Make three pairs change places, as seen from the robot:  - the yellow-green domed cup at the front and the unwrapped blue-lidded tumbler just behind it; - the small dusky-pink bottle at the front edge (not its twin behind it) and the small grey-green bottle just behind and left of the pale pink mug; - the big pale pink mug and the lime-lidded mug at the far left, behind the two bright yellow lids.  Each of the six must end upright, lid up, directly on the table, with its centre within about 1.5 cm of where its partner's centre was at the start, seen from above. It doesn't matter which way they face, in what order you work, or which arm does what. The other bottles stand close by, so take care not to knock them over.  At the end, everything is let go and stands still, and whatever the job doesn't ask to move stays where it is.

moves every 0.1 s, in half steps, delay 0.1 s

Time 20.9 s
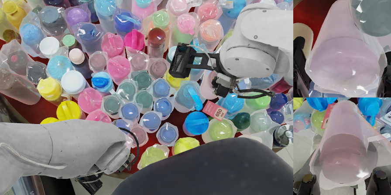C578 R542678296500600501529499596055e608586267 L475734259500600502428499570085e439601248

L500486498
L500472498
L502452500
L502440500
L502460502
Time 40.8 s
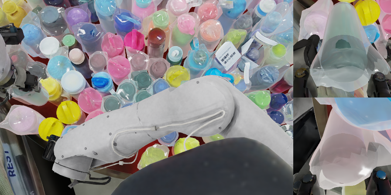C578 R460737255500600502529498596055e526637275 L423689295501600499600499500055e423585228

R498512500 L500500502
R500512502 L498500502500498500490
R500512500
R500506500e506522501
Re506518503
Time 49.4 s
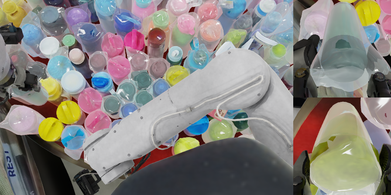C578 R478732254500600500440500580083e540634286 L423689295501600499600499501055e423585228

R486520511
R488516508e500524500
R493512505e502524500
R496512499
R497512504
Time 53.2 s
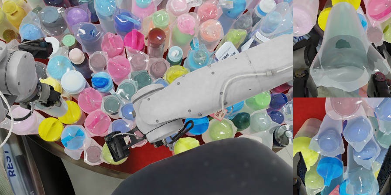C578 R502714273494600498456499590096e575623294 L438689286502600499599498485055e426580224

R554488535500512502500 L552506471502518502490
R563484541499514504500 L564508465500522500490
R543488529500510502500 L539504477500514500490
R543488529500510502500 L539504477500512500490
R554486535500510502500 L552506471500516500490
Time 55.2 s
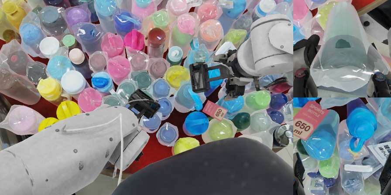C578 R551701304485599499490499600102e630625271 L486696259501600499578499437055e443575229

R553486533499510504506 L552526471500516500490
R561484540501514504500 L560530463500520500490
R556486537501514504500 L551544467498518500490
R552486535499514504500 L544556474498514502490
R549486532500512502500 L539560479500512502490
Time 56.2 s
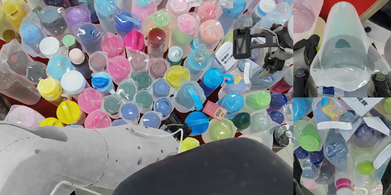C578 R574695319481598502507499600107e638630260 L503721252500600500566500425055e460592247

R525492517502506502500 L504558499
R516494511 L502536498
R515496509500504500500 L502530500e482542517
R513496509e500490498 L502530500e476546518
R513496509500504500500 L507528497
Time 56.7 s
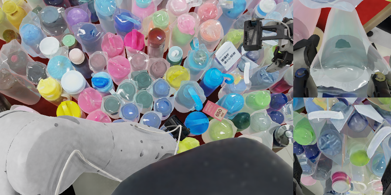C578 R579693322480598503510499599107e639630258 L503733252499600499565500424055e460604253

R511496508 L504522499
R505496505 L502514500
R504500503 L502512498e482524507
R504500503 L502512500e478528508
R504500501500502502500 L505512497
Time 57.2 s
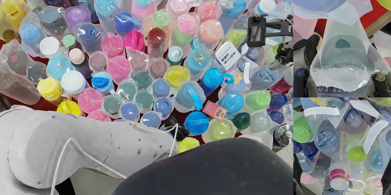C578 R581693323480598503512499599107e639629258 L504737252499600499565500424055e458610255

R504500501 L504512499
R504500501 L502512500
R504500503 L502510500
Re500488500 L502506500e489514502
Re500488500 Le487512502
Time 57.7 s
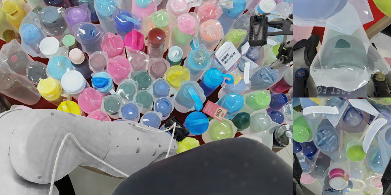C578 R581693323479598503513500599107e639630258 L504739252500600499566499425055e457613256

hold
hold
hold
hold
hold
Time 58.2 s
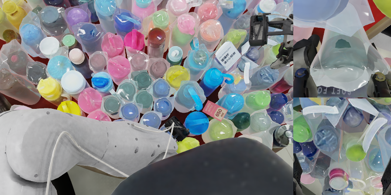C578 R581693324479598503513499599107e639628258 L504739252500600499566499425055e455614256

hold
hold
hold
L500500498500500500514
L500500498500500500509
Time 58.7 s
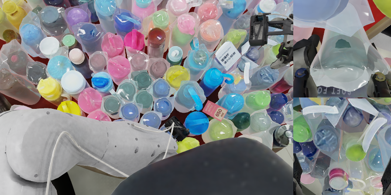C578 R581693324479598503513499599107e639628258 L504739252500600499566499425055e455615256

L500500498498500500507
hold
hold
hold
L502484502
L502468502
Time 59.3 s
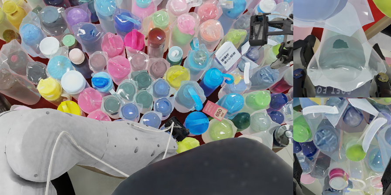C578 R581693324479598503513499599107e639628258 L504739252500600498566499425063e455614256

L509444508502504498500
L514428511502506498500
L538428534503516494493e497456485
L557434554505526493493e508466489
L562456561508528491489
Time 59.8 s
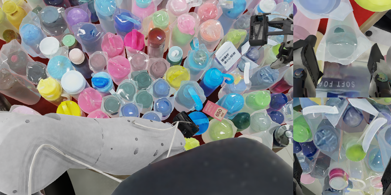C578 R581693324479598503513499599107e639628258 L509725256502600499559498419060e454605253

L559476554508526491492
L549488544505522495495
L551488542505522495492
L555488541503524493493e515522509
L550490536503522493495e508528510
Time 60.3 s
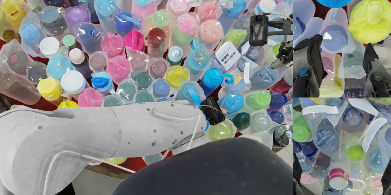C578 R581693324479598503513499599107e639628258 L522719268508600502541499409048e460604253

L533494521501510494500
L528498514501510496493
L528498516500512498493
L528498516500510498495e505526507
L522500512500508498500e496530509
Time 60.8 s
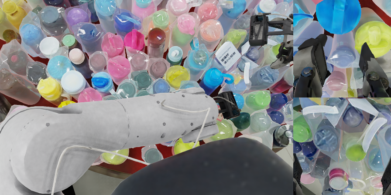C578 R581693324479598503513499599107e639628258 L531718275513599503527499404038e462608255

L519500508499506496500
L515500509501506496500
L513500507
L511500504500504500500
L511500504500506500500e497518506
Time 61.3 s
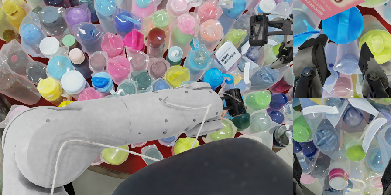C578 R581693324479598503513499599107e639628258 L535718277515599503522499402038e462612256

L511500504e493522505
L512500502498502498500
L506498503
hold
hold
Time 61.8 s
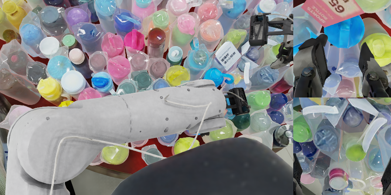C578 R581693324479598503513499599107e639628258 L537718278516599502519499402037e463616257

hold
L500522498
L498542500
L498548498
L498540498
L500530498
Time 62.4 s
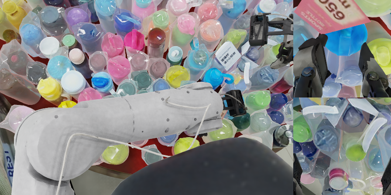C578 R581693324479598503513499599107e639628258 L537724278516599502519499402037e464619257

L500526500
L500520500
L498516498
L500510500500500500462
L500504500500500500462
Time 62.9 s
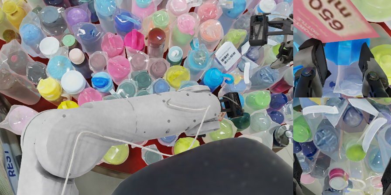C578 R581693324479598503513499599107e639628258 L537729278516599502519499402031e465622257

L500502500500502500476
L500502500500502500486
L500502500500500500486
L500502500500500500486
L500486500
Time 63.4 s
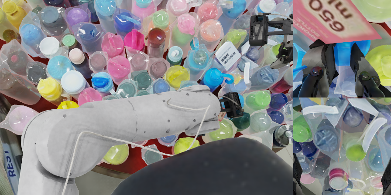C578 R581693324479598503513499599107e639628258 L537730278516599502519499402014e465622257

L500472500
L502450500
L502438500
L502458502
L500484502
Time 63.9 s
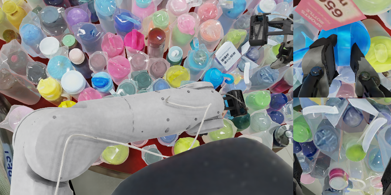C578 R581693324479598503513499599107e639628258 L537722278516599502519499402014e463618257

hold
hold
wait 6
L492472500
L483442503
L490456508
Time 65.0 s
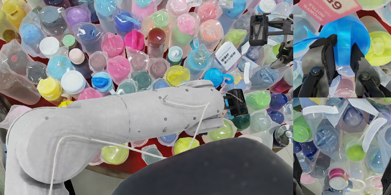C578 R581693324479598503513499599107e639628258 L535716278516599501518498402014e461615256

L486456508
L477444502
L476434510502498498490
L470436508502496498490
L464438507
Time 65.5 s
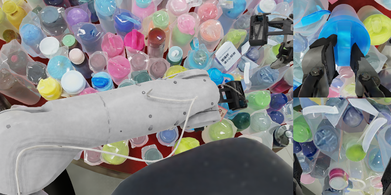C578 R581693324479598503513499599107e639628258 L531704279516599502519499402014e455607254

L464440509500496500490
R487506483500500498500e500490498 L457446510500494500490e471452472
R472514466e501492496 L449452511502494500490e468450467
R469514461501498496500 L442456513504494501490
R464516456499498494500 L439470511502492500490
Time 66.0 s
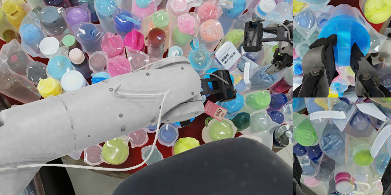C578 R578694320480598503513499599107e639627257 L519689281516599503523499403014e445596247

R459522447 L433480509500492500490
R456526443499498494500 L431486509500492500490
R472516464 L458492508500494500490e481482480
R473516462 L456494506500494502490e482482478
R464522454499500496500 L442494505500492502490
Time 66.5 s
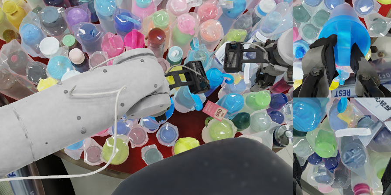C578 R569699309484599503514499599107e639626258 L506684282516599504529499404014e434591241

R456526441497498493500 L427494508500488500490
R477516463499496496500 L454496505502492500490
R475516463499496496500 L455496501502494500490
R464522454 L442494497500494500490
R456526441499496494500 L427492500500490500490
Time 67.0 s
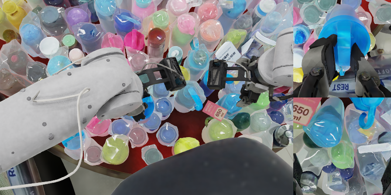C578 R560703299487599503514499599107e636623262 L492682283516599505535499406014e426590235

R475516463499496496500 L455496500500494502490
R475514463499496496500 L456496494502494502490
R464520454499500496500 L443496487502492500490
R456524441497496493500 L429494488500490500490
R475516463499496496500 L456496494500494500490
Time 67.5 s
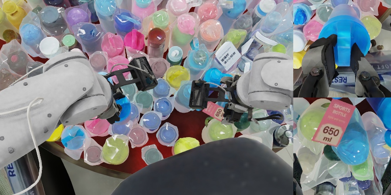C578 R551708288490599502514499599107e628617270 L478681281516599506541499409014e417590226

R475516463499496496500 L457498492500494500490
R464520454499500496500 L442498485500492500490
R456524441497496493500 L427498486500488502490
R475516463499496496500 L459498492500494500490
R473516460499496496500 L467506494502496500490
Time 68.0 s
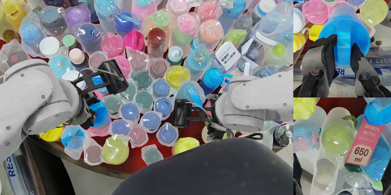C578 R543712277494600501514499599107e616613280 L465680278515599506547499412014e409591217

R462520452 L461514490502494500490
R460524443499496496500 L457516490500494500490
R475516461499496496500 L473510493
R478512467499496496500 L484506497
R477512471 L490504498500498500490
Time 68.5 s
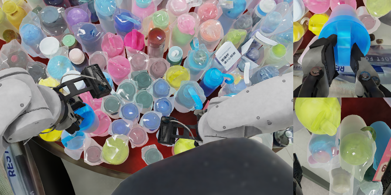C578 R536717268497600502514499599107e602614288 L457682276515599507550499413014e404594212

R477512471498498498500e462522519 L492504498
R482510476e471522515 L492504500
R485508481 L492502500
R489506484 L494502501
R490506488498498498500 L496502501
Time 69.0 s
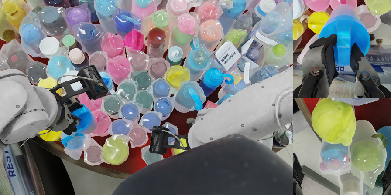C578 R531719262499600501513499599107e594618291 L456683275515599507551499414014e403594211

R492504490 L496502501
R494504491 L496502501
R494504491 L496502499
R492504490 L496502499
R493502493
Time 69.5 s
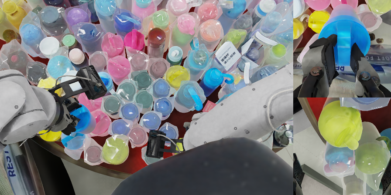C578 R529720260500600501512499599107e590619293 L455683275515599507551499414014e403594210

R497500495
hold
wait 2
R498526498
R498554498
R505566497
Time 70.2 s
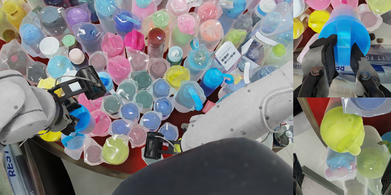C578 R528722260499600501512499599107e588620293 L455683275515599507551499414014e403594210

R505566495
R505554497
R505544497
R502534498
R502528498
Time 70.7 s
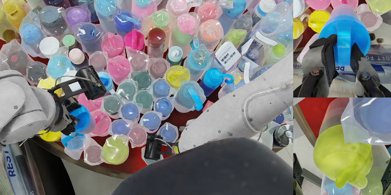C578 R528737259499600500512500599107e583630295 L455683275515599507551499414014e403594210

R502520500
R502516500
R502510500500500498460
R502504500500500498460
R502502500500500500460
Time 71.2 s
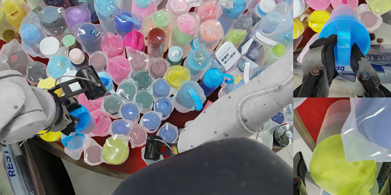C578 R528740259500600500513500599087e582632295 L455683275515599507551499414014e403594210

R502502500500500500460
R502502500500500500460
R502500500500500500460
R502486500
R502472500
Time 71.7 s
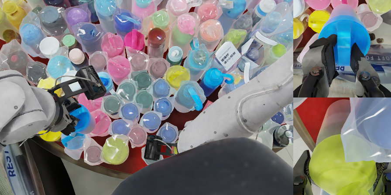C578 R529740259500600500512499599079e582632295 L455683275515599507551499414014e403594210

R498452502
R497440504
R495458503
R495484503
Re506506499
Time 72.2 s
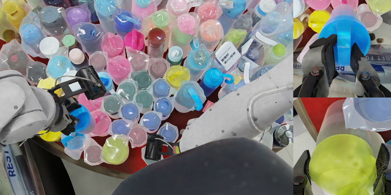C578 R529731259500600500512500599079e585626295 L455683275515599507551499414014e403594210

hold
hold
hold
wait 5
R517504526502488500490
R535506550504476499490
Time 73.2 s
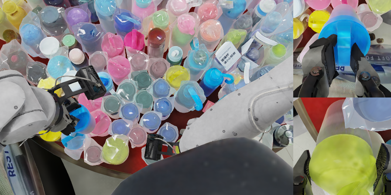C578 R529731260499600501510500599080e586626294 L455683275515599507551499414014e403594210

R530504543502486498490
R513506547502488498490
R504510554504482501490
R503510558506484499490
R503506535502492498490
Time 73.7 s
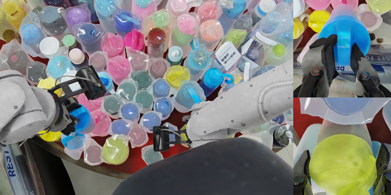C578 R533733271499600503493497600080e591622293 L455683275515599507551499414014e403594210

R504514523502494500490
R505520517500494500490
R506522513500496498490
R504518513
R503512507e504512501
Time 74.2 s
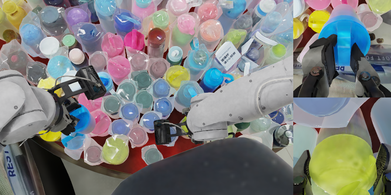C578 R534736277499600504488496599080e591622293 L455683275515599507551499414014e403594210

R504512503
R504514499
R504514499
R506516501
R504514501
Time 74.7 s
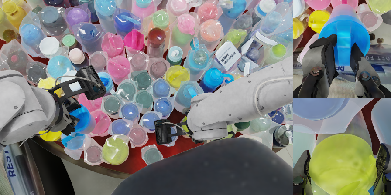C578 R534739277500600504487496599080e591624293 L455683275515599507551499414014e403594210

R502508500
hold
hold
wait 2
R500502498500498500514
R502500498500498500512
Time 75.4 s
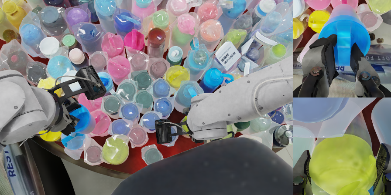C578 R535740278500600504487496599080e591625293 L455683275515599507551499414014e403594210

R502500500500498500510
hold
hold
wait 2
R500484498
R500466498
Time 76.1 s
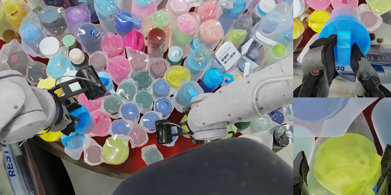C578 R535740278500600504486496599090e591624293 L455683275515599507551499414014e403594210

R500444498
R500430500
R498448502
R503448507 L521500496
R513438507500502502500 L542500494
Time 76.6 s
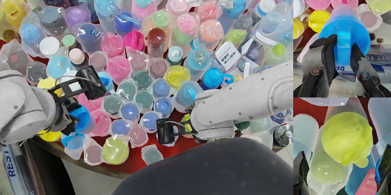C578 R536727277500600504486496599090e596617290 L455683275515599508551499414014e403594211

R512426512e561474469 L555500490
R506454509e540490481 L532500494
R514464521499504506500 L541500490
R533458531497504506500 L561500489
R541450541501508506500 L576502484
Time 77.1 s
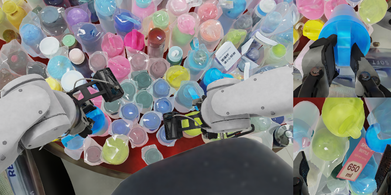C578 R540715280498600503486497599090e608613284 L466683274515599508552499414014e407592215

R526468525501506504500 L547502491
R527476528499506504500 L547502489
R540476536499506504500 L561500487
R547470550501510506500 L575500482
R528482532499506506500 L545502488
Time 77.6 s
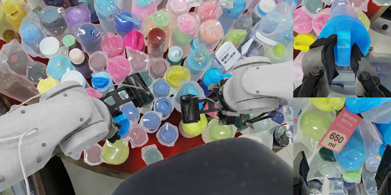C578 R549707288495600502490497599090e623614274 L481683271515599508551499414014e414589222

R526484532499506506500 L545502486
R536482535499506504500 L560502485
R542478547501508506500 L575502480
R525486529501506504500 L545502486
R523488529501506504500 L543500486
